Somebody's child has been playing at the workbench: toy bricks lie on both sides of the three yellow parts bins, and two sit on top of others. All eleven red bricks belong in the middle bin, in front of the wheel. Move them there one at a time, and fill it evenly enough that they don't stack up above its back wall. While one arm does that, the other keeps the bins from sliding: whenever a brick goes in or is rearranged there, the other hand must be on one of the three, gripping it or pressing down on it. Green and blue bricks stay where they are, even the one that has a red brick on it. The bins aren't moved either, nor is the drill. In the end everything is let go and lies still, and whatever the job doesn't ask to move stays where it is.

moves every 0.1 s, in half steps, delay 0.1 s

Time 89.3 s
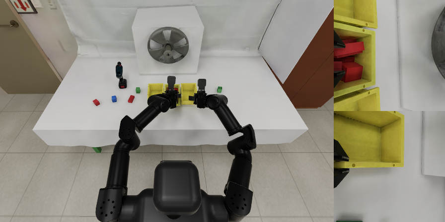C551 R553716455502564577600500497010e589689344 L507711464502551586600500497035e451680349

L449464487500488500500
L418476485498482499500
L400484483497478498500
L389496485497476498500
L388502484497476498500
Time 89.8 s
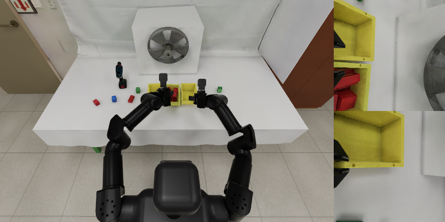C551 R553716455502564577600500497010e589689344 L488704461489552585599501513035e439679348

L386506482495476497506
L383506483495476497506
L379506482495474497506e443524485
L378508484495474497500e448526484
L378512484495476497500
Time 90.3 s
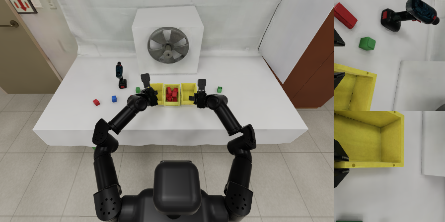C551 R553716455502564577600500497010e589689344 L458704457470555578594500535041e422683345

L376512483497476498500
L374512482497476498500
L374514482497476498500
L372516482497478498505
L372518482495478497505
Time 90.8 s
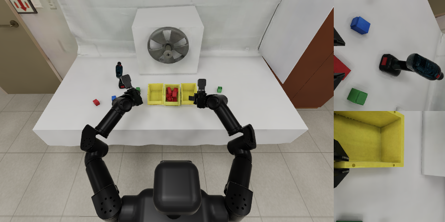C551 R553716455502564577600500497010e589689344 L426706453455558569584500554043e410685340

L370520481496480495500
L370520481498480496500
L368524480497480498500
L370524481497482498500
L383522483498486499500
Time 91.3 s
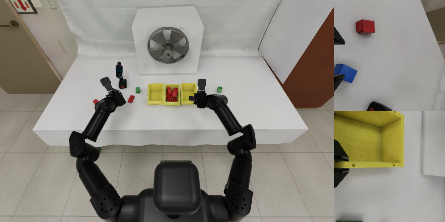C551 R553716455502564577600500497010e589689344 L393711449446561559574500568046e400686334

L398520483498488499500
L429518487498492499500
L446514490498492499500e495508497
L475508495e500510500
L494506498
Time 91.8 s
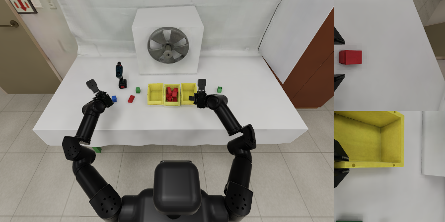C551 R553716455502564577600500497010e589689344 L373714446442561554568500574046e397686331

L504504501
L500504500
L498504499
hold
hold
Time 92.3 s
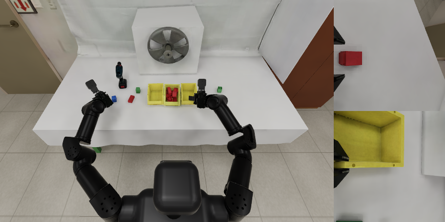C551 R553716455502564577600500497010e589689344 L373714446442562553567499574046e397686331

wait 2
L490512508
L483522515499502502500
L471538524
L463544533500502500500
L467536526
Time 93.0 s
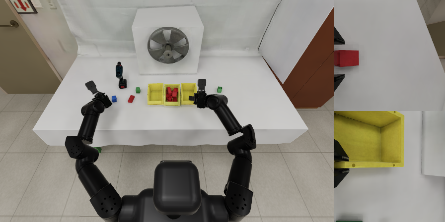C551 R553716455502564577600500497010e589689344 L369720450443562554569500572046e400687334

L477522516
L489506509500500500460
L496498502500500500460
L497494501502500501465
L499496502502500501470
